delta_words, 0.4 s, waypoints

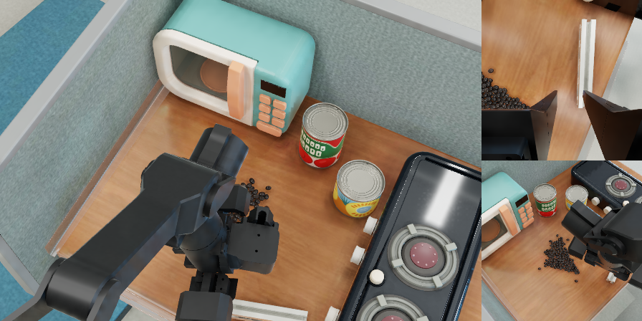R -15 800 299, 25 97 -5, -15 -1 -99, 33. Camera 853, 0 86 51, 100 0 0

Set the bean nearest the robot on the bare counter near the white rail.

R left 66 down 17 away 65 ccw 1 tipleft 2 close 9
